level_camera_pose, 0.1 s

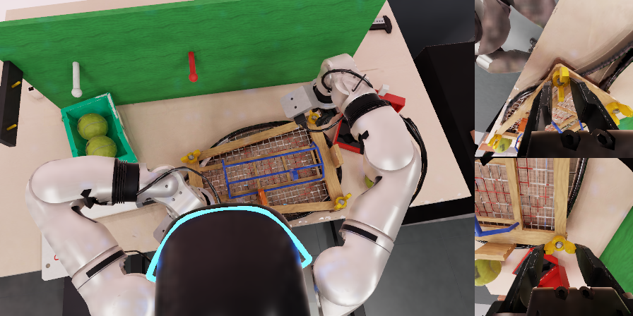R 182 621 310, 0 100 0, -32 1 95, 46. L -78 632 81, 1 100 1, -72 0 69, 24. Camera 692, 0 95 31, 100 0 0
R546655327500600500468501595046 L480658270501600501428500569024

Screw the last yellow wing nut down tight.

R546656327499600499518501598035 L480658270500600500428500570000
